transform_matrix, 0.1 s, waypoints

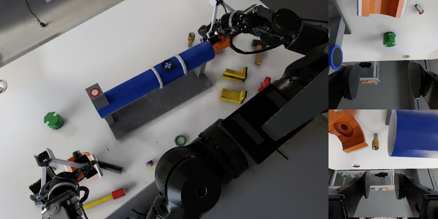R 365 -235 213, 72 4 -69, -3 100 2, 46. L 228 367 220, 70 -4 -71, 6 100 0, 71. Camera -6 206 852, 30 -21 -93, -58 -82 0
right matrix: -0.692 -0.034 0.722 0.365 -0.010 0.999 0.037 -0.235 -0.722 0.018 -0.691 0.213; gripper: 0.046
left matrix: -0.707 0.059 0.704 0.228 0.041 0.998 -0.042 0.367 -0.706 -0.001 -0.708 0.220; gripper: 0.071

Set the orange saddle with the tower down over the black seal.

right matrix: -0.648 0.240 0.723 0.364 0.203 0.969 -0.139 -0.272 -0.734 0.057 -0.676 0.203
left matrix: -0.705 0.057 0.707 0.228 0.048 0.998 -0.033 0.368 -0.708 0.010 -0.706 0.220; gripper: 0.070
